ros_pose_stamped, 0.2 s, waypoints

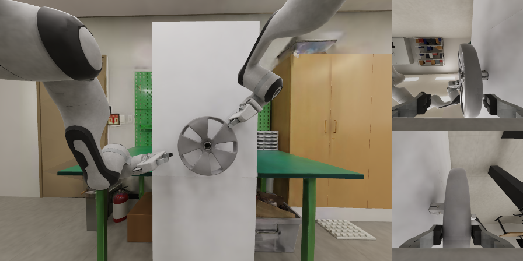R 691 -111 267, 2 73 -68, -100 3 0, 41. L 658 180 117, 2 -97 26, 100 2 1, 78. Camera 119 45 254, 100 1 -2, 1 -100 1
right_pose: {position: {x: 0.6915, y: -0.1106, z: 0.2668}, orientation: {x: -0.638, y: 0.659, z: 0.278, w: 0.284}}
right_gripper: {position: 0.0414}
left_pose: {position: {x: 0.6582, y: 0.1804, z: 0.1172}, orientation: {x: 0.429, y: 0.433, z: -0.551, w: 0.569}}
left_gripper: {position: 0.0780}

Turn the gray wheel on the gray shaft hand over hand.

right_pose: {position: {x: 0.6830, y: -0.1254, z: 0.2517}, orientation: {x: -0.628, y: 0.628, z: 0.327, w: 0.324}}
right_gripper: {position: 0.0000}
left_pose: {position: {x: 0.6769, y: 0.1709, z: 0.1137}, orientation: {x: 0.405, y: 0.431, z: -0.561, w: 0.579}}
